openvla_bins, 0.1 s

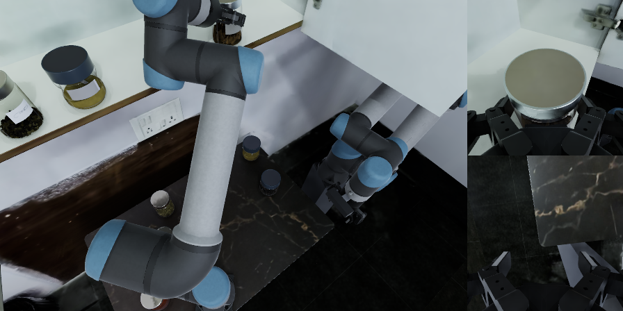R 379 195 958, -1 54 84, -49 -74 47, 85. L -22 -352 675, 37 -31 88, 89 38 -25, 77. Camera 1151, 0 -54 -84

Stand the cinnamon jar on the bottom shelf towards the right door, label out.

128 128 128 128 128 128 255 128 128 128 128 128 128 125
